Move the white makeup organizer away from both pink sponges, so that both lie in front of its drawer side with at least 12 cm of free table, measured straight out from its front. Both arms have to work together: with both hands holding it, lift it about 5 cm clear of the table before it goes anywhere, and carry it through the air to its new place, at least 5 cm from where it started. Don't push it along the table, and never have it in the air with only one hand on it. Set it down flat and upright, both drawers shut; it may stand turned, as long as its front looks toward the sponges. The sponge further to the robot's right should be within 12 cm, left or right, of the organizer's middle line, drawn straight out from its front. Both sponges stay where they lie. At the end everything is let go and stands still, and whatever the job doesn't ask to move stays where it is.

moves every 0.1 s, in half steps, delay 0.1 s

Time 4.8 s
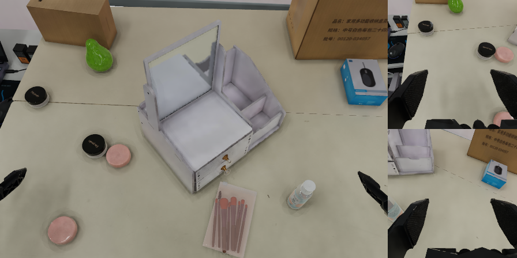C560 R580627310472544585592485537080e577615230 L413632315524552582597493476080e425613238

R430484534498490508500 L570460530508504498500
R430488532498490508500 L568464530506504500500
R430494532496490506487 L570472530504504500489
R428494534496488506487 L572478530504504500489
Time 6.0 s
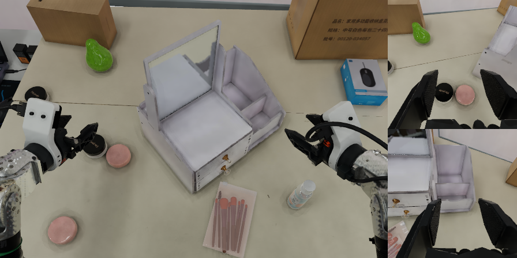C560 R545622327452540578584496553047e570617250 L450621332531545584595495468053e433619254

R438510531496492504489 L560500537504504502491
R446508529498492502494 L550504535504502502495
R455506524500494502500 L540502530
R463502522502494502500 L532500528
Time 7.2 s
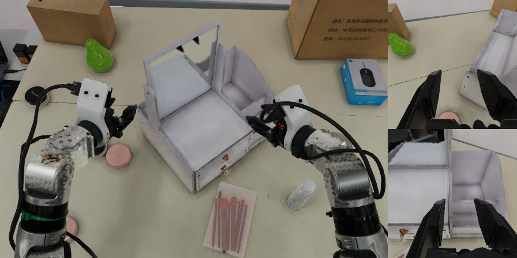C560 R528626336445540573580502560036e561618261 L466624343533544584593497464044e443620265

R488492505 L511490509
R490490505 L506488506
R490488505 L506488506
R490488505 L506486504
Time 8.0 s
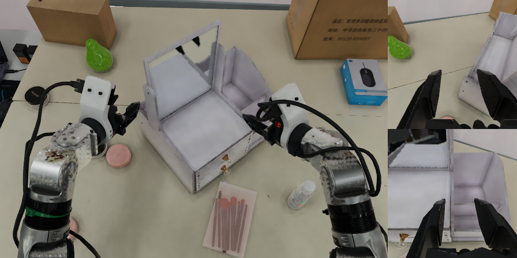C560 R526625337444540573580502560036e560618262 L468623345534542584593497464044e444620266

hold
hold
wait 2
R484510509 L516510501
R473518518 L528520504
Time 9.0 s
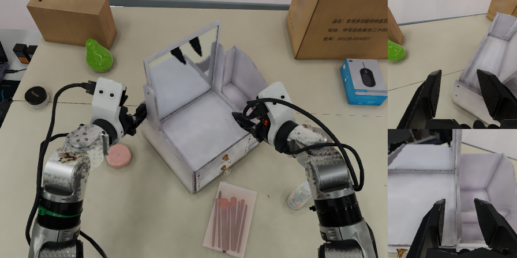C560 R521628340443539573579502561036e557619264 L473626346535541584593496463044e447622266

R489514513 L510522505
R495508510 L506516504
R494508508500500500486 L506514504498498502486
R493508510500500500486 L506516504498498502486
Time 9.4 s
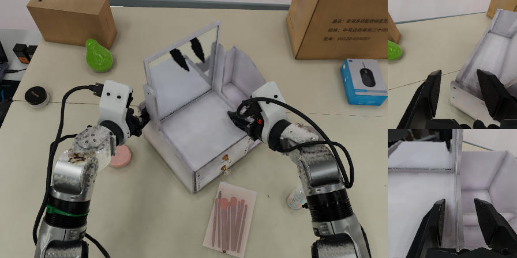C560 R520631342444539573579502561033e555619265 L474628347534541584593497464041e448623266

R491510511500498500492 L508518506498500502492
R493510510 L508516506
R494506506 L508512504
R498504502 L506508500
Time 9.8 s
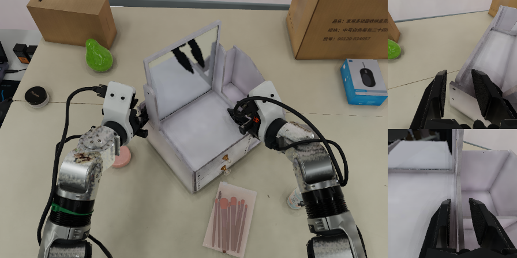C560 R518632343443539573579502561023e553618266 L475630348533541585593497465030e449623267

R500504500 L504508498
R500504500 L504508498
R498504500 L502508498
R500504500 L504508498
R500504500 L502508498
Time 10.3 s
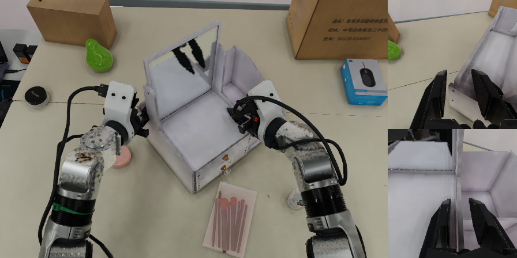C560 R518632344443538573579501561022e553618267 L476630348534541585593497464030e450623267

R500504500 L500508498
R500504498 L500506498
R500504498 L500506498
L500506498
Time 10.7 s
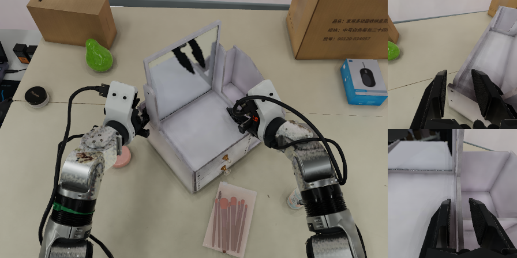C560 R518632344443539573579501561022e553618267 L476630348534541585593497464030e450623267

L498506498
L500506498
L500506498
L500504498
R500504498 L500504498
R498506498 L500504498
R498506498
R500506498
R500506498
R500506498
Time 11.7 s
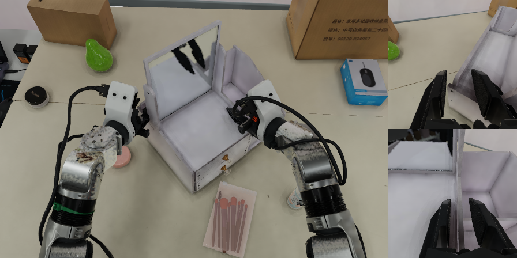C560 R518632344443538573579501561022e553618267 L476630348534541585593497464030e450623267

R500506498
R500506498
R500506498
R500506498
R500506498498500500492 L500502498500500500492
R500506498498500500492 L502502498500500500492
R502506500498502498481 L502504498500500500473
R504506502500502498485 L504504498498502498477
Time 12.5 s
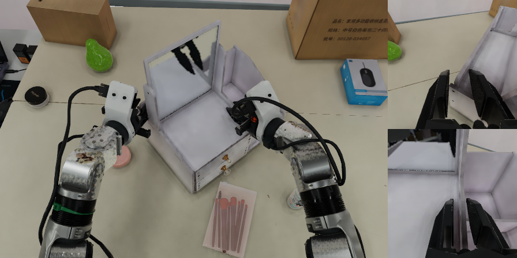C560 R518632344444538573579501561005e553618267 L476630348533540585593498464016e450623267

R502506498 L502504498498500498486
R500506498 L500504498498500498486
R500506498 L500504498498500500486
R500494498 L500494498
R500482498 L500484498
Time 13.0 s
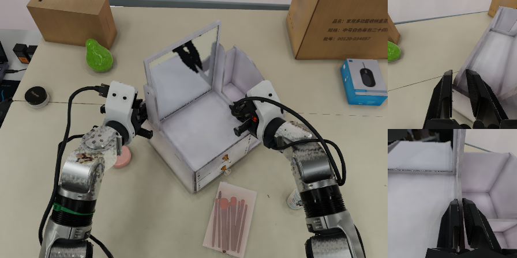C560 R518632344443538573579500561005e553618267 L476630348534541585593498464016e450623267

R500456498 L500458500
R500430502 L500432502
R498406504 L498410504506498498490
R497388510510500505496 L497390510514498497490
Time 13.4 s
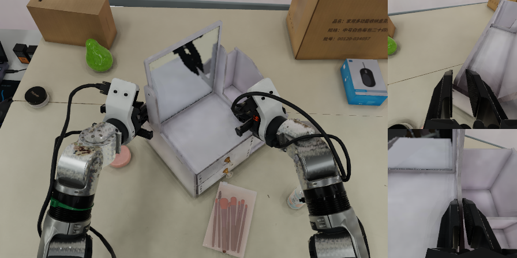C560 R519631342444545570579503561005e554616267 L476629346534549580593496463015e450621269

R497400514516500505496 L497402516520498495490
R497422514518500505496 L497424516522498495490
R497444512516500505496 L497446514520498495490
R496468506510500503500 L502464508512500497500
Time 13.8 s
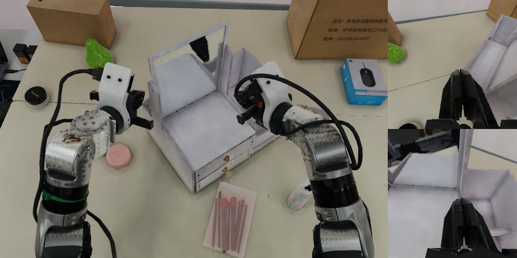C560 R518620343444543571579502561000e554612270 L476620347533547582593497464000e450617272

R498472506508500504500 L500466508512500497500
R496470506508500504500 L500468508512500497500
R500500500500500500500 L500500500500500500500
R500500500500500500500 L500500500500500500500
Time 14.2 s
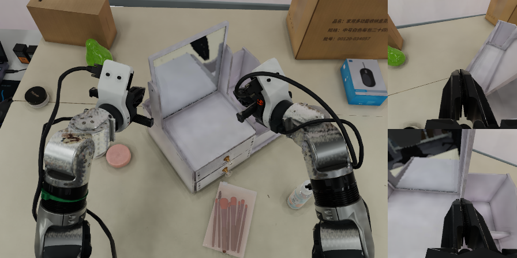C560 R518619343444541572579502561000e554612270 L476618347534544583593497464000e450617272

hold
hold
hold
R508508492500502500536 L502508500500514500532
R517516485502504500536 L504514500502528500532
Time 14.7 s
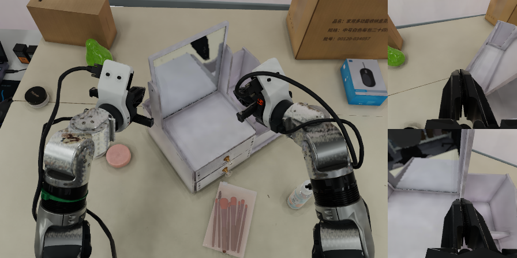C560 R518619343444541572579502561005e554612269 L476618347535544583593497463005e449617272

R521518481502506500525 L504522502502532500522
R519510485504506500507 L508522502502530498500
R513506489504506502500 L506518502502524498500
R510504493 L500512502502514500500
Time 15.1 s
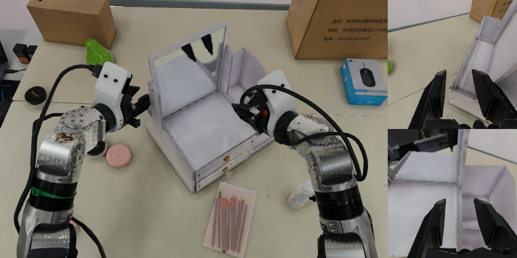C560 R521622340446541574581501559035e556616266 L478620347550543576584496446032e445615271

R510504493 L498510500500512500500
R510506493 L498510500500514500500
R514508491502504500500 L496510502500514500500
R512506491 L498508504502516500500
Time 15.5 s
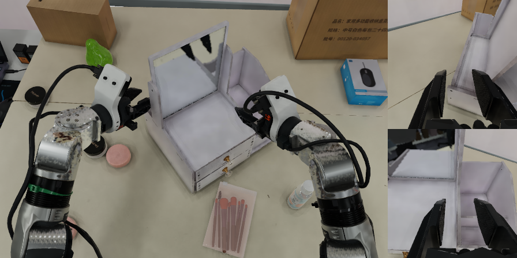C560 R523623339447540575582501557035e557618264 L478622346557542570579495439032e444614271

R510504493 L496506504502512500500
R508502496 L496504502502506502500
R506502498 L496500502
R502500500 L496496502
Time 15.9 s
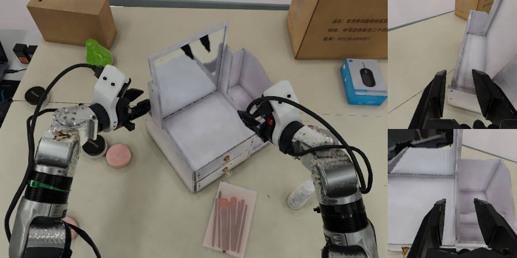C560 R524624338448540576582501557035e558619263 L479624346562542567575496434032e444613271

L496496502
L496496502
L496496502
L496496502
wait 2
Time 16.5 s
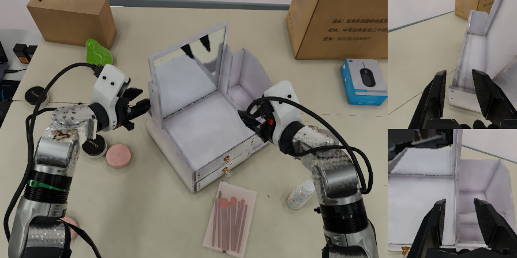C560 R524624338448539576582501557035e558619263 L478623347562542567575497433032e444613271

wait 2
R494514508 L507512510
R489524515 L513522517
R491524515 L513522513
R493520512 L513524509
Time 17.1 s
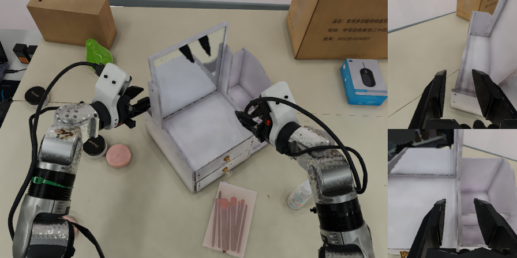C560 R523626339447539575582502557035e557620263 L479625349561541568575497434032e445613272

R493516512 L512522507
R491516513 L514524507
R493514510 L512520505
R494508506 L510514501
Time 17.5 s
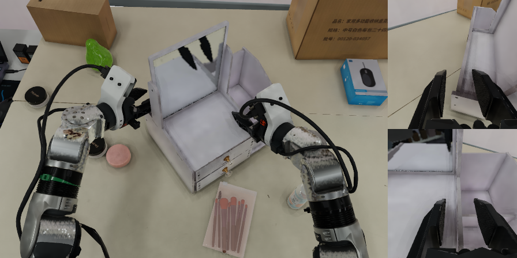C560 R522630341448539576583502556035e555620264 L480629350561541568575497434032e447613273

R494506506502500498486 L512512501500502500492
R492508506500500498486 L512514501500502500492
R492512508500500498492 L514518501
R494510508 L512516501
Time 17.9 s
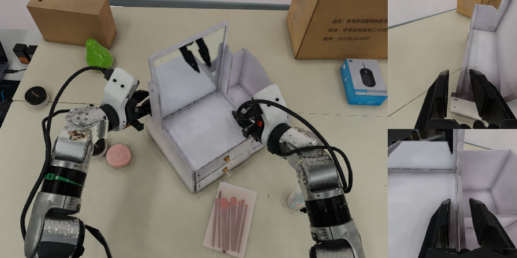C560 R521632342448539576583503556022e554620264 L481630351561541568575497434025e448614273

R496506506 L510510501
R498506502 L506508500
R498506500 L506508498
R498506498 L506508498
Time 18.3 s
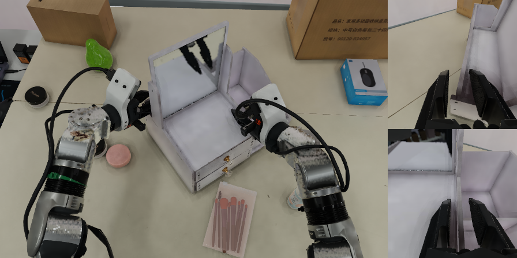C560 R521632343448538576583502556022e553620264 L482631351561541568575497434025e449614273

R498506498 L506508498
R498506498 L508508498
R498506498 L506508496
R498506498 L502506498
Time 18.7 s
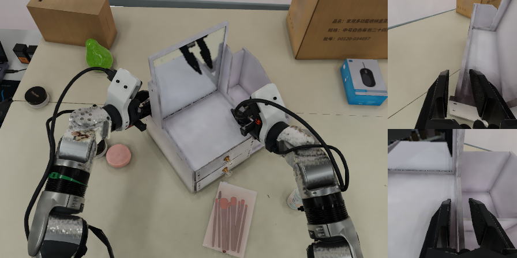C560 R520632343448538576583501556022e553620265 L482631351561541568575497434025e449614274

R500504498 L502506498
R500504498 L502506498
R500504498 L502504498
R500504498 L502504498
R500504498 L502504498
R500504498 L502504498
R500504498500500500478 L502504498498500500476
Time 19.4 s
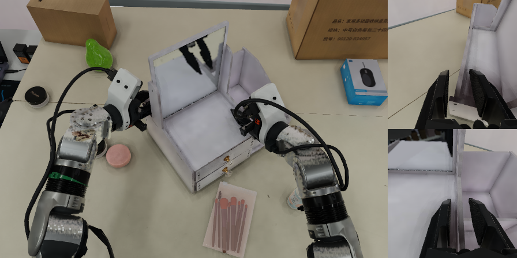C560 R520632343448539576583501556022e553620265 L482631351561541568575497434025e449614274

R500504500500500500478 L502504498498500500476
R502504500500500500491 L502506496498502498484
R498504498 L502504498498500498484
R498504498 L502504498498500498484
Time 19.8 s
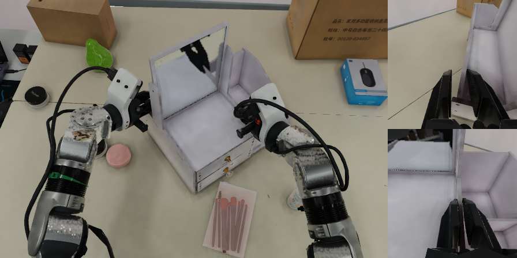C560 R521632343449539577583500556005e553620265 L482631352561541568575498434018e449614274

R498504498 L502506498
R498498498 L502500498
R498492498 L502494498
R498488498 L502490498
R498484500 L502486498
R498484502 L500488500
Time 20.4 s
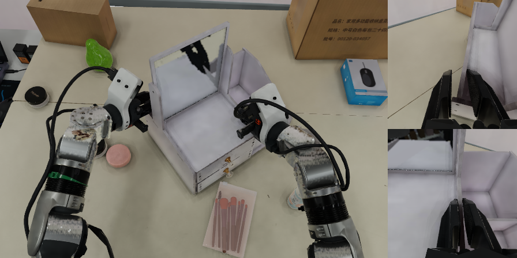C560 R521632342449540576583500556005e554620265 L482631351561542567575498434017e449614274

R498484502 L500488502
R498484504 L500490502
R498484504 L500488502
R498486504 L500488504
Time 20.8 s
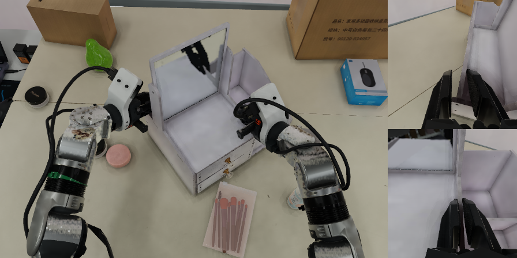C560 R521632342449541575583501556005e554620265 L482631351561543567575497434017e449614274

R498486504 L500488502
R498486504 L500490502
R498486504 L500490502
R498486504 L500490504
R500488504 L502490502
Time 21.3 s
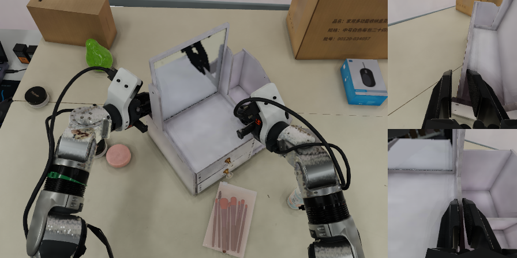C560 R521632342448541575583501556005e554620265 L482631351561543567575496434017e449614274

R500488504 L502492502
R500488504 L502492502
R500488504 L500492504
R500490504 L502492502
R500490504 L502492502
R500490504 L502494502
R500498502 L500498502
R500504502 L500504500
R500510502 L500508500
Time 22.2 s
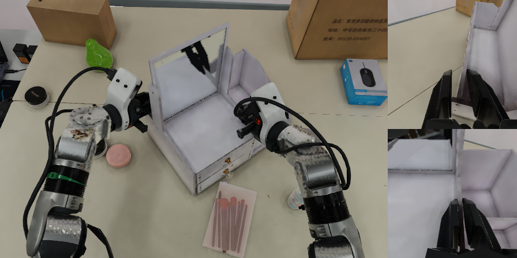C560 R521631342448541575583501556005e554620265 L482630351561542567575496434017e449614273

R500514502 L500512498
R500512500 L500512498
R500512498 L500512498
R500512498 L500512498496500502514
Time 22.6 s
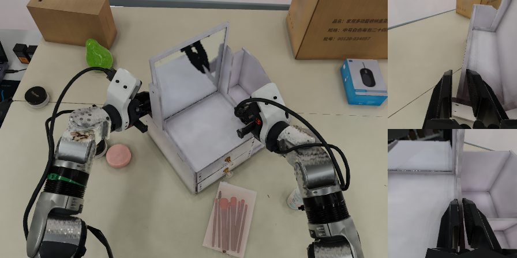C560 R520632343448539576583501556005e553620265 L482630351561541568575497434016e449614273

R500512498 L500510498496500502509
R500512498 L500514496496500504506
R500512496 L496518496494500504500
R500510496 L496516496
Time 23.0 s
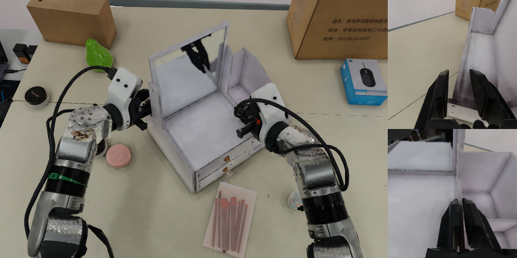C560 R520632343448538576583501556005e553620265 L483630351562540568575497434025e449614273

R500510496 L496512498
R500510496 L498506498492500508500
R500508496 L500506498487500513500
R500508498 L500508496483500515500
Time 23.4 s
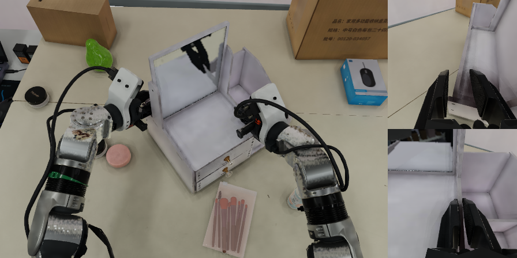C560 R520632343448538577583501556005e553620265 L483631351561543567575497434025e449613274

R500508498 L500510498483500515500
R500508498 L496508498489498511500
R500508498 L496506500494498506500
R500506498 L498504498
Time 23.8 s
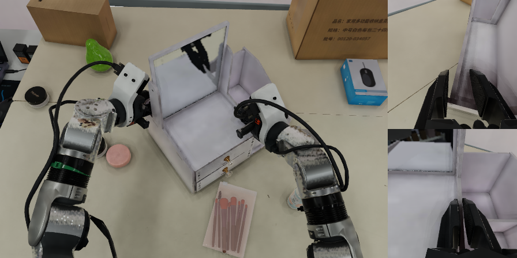C560 R520632343448538577583500556005e553620265 L483632351558553563575497434025e450610276

R500506498 L496504498
R500506498 L498504498
R500506498 L496504500
R500506498 L496504500
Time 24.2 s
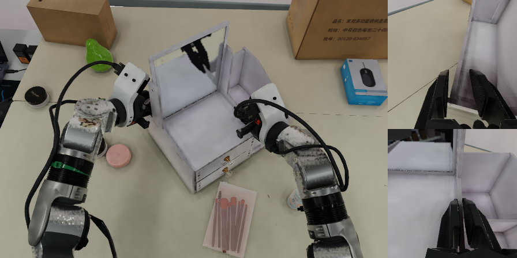C560 R520632343448538577583500556005e553620265 L483632351557553563575497434025e450610276

R500506498 L498504500
R500504498 L496504500
R500504498 L496504500
R500506498 L498502500
R500504498
R500504498
R500504498
L496502502498500500491
L494502504498500500491
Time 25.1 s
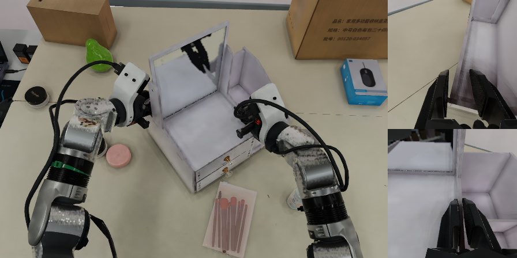C560 R520632343448538577583500556005e553620265 L483632351557553562575497434021e450610276

L496502504500500500479
L500502502500500500483
L502502500500500498489
L502502500500500498489
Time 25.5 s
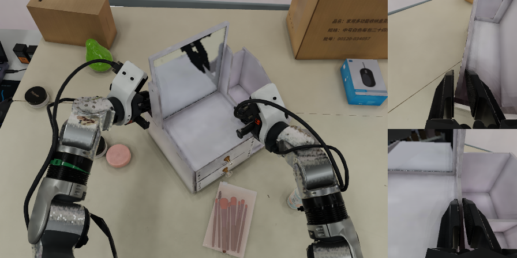C560 R520632343448538577583500556005e553620265 L482632351557554562575497434013e451609277

L504502500500500498489
R500496500 L502498500
R500490500 L504492500
R500488498 L504490500
R500484500 L502486500
R500484502 L502486502
R502486502 L502486502
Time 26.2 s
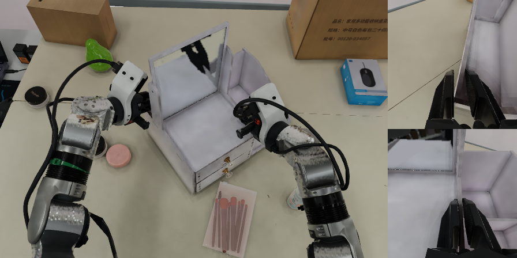C560 R520632342448541575583501556005e553620265 L482632351557555561575496434013e451609277

R502484504 L502486504
R502484504 L502486504
R502486504 L502488506
R502484504 L502486506
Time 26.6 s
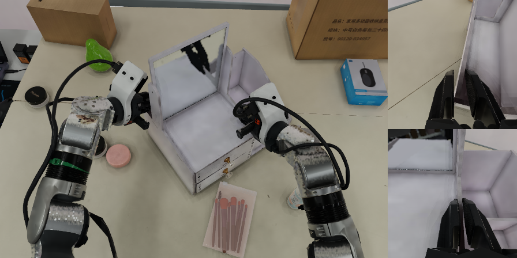C560 R520632342448541575583501556005e554620265 L482632351557555561575496434012e450609277

R502486504 L502488506
R502486504 L502488504
R502486504 L502488504
R500488504 L502488504
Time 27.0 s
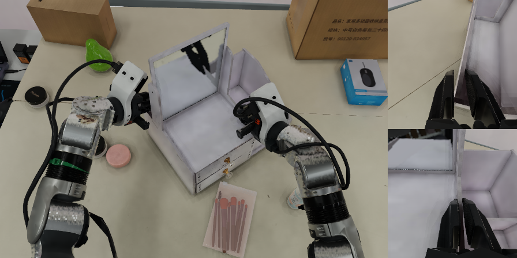C560 R521632342448541575583501556005e554620265 L482632350557555561575496434012e450609277

R500488504 L500490506
R498488504 L500490504
R498490504 L500492504
R500474504 L500474504
R498458502 L500460504
R498442502 L498442502
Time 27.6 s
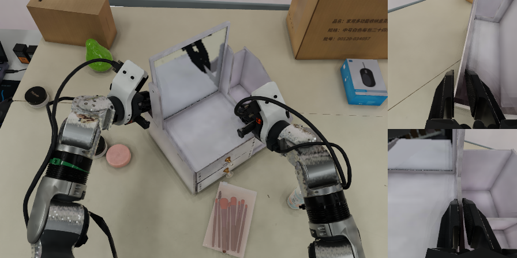C560 R521630342449541575583501556005e554619265 L483630351557555561575496433012e450608277

R496434500 L498436502
R496442500 L498442500
R496452498 L498452498
R496472498 L496474498
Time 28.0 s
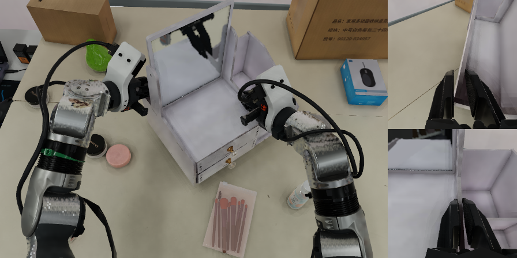C560 R521620343449540576583500556005e555615268 L483619351557554562575497433013e450603279

R496486498 L498488498
R496496500 L498496500
R498496500 L498496500
R498494500 L498496500
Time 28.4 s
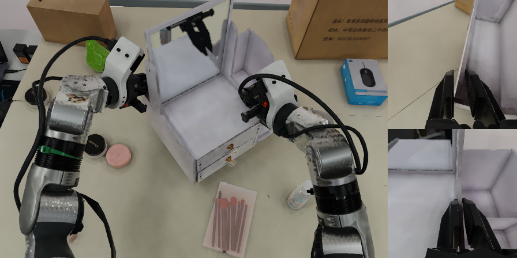C560 R521618342449540576583501555005e555614269 L483617351557554561575496434013e450602279

R496494500 L498496500
R498496500 L498496500
R498496500 L498496500
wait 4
R490500495500504500496 L490500499500504502490
R479500487500508500496 L482500497500506502490
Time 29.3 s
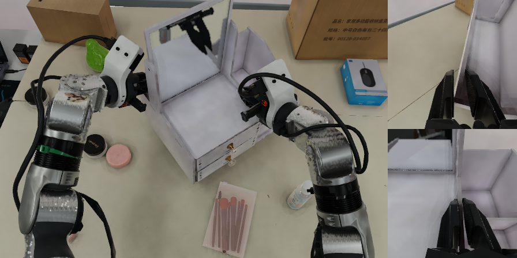C560 R520617342449540576583501556005e554614269 L482617351557554562575496434013e450601279

R467502478500512500496 L472502496500512500490
R462506472498514500496 L470506494498516500490
R458504470498516500496 L466506492498518500490
R458504468498516498496 L466506492498518500490
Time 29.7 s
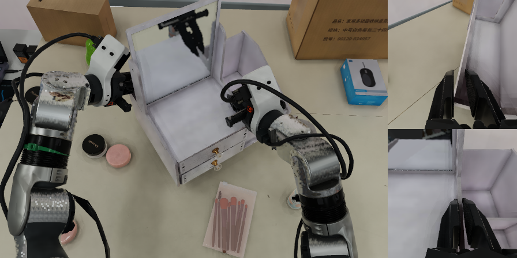C560 R513616339455539580587501549005e549618268 L476616350562554557569497428013e448599278

R469518476500514498496 L473520491498514500490
R479530481500510498496 L484534493498510500490
R489548491 L494550496
R494554496 L498558498
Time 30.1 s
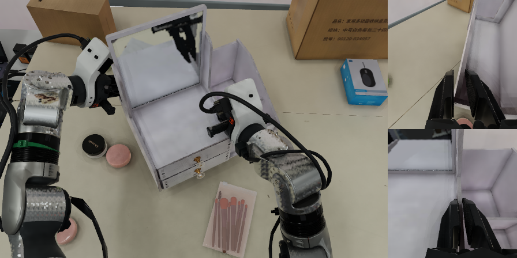C560 R508620335459539583590502543005e543623266 L472619349565554553564497424013e447598278

R496552498 L500556498
R496544500 L500546498
R498528500 L502530500
R498526500 L502526500
